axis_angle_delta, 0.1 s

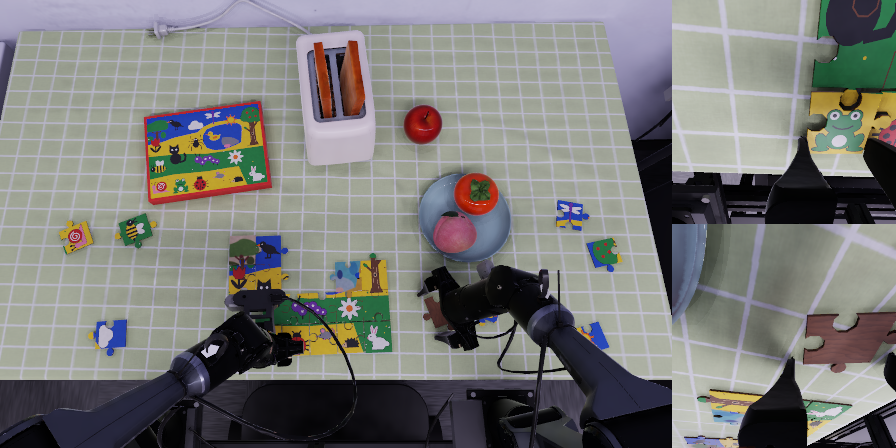R 185 -188 14, -11 33 -94, -95 -32 0, 75. L 125 122 16, -10 -1 -99, 2 -100 0, 49. Camera 149 -3 848, 25 -1 -97, -2 -100 0

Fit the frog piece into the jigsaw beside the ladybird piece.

right position: 0.1 -0.1 -0.1; rotation: -0.89 -0.45 0.08 0.4; gripper: 5.0
left position: 0.0 0.0 0.0; gripper: 6.2
